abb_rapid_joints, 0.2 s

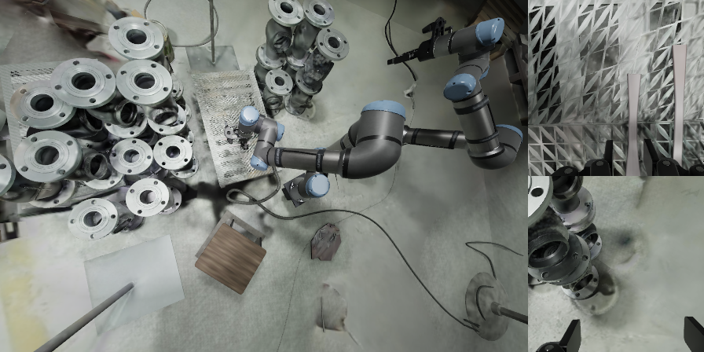R joints -72 -54 -112 -78 82 16, 376 -316 594, 47 0 -88, 0 -100 -1, 88. L joints -46 -96 -126 -48 90 -33, 403 466 235, 0 0 -100, 97 -24 0, 30. Camera 139 709 1172, 4 -27 -96, -47 -85 22
T_ROB_R: MoveAbsJ [-71.7,-53.7,-111.6,-77.5,81.7,16.4], vmax, fine, tool0;
T_ROB_R: g_MoveTo 87.5;
T_ROB_L: MoveAbsJ [-45.9,-95.8,-126.3,-48.2,90.2,-32.5], vmax, fine, tool0;
T_ROB_L: g_MoveTo 29.7;

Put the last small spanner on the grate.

T_ROB_L: MoveAbsJ [-37.4,-86.0,-127.4,-56.9,90.3,-26.5], vmax, fine, tool0;
T_ROB_L: g_MoveTo 29.6;
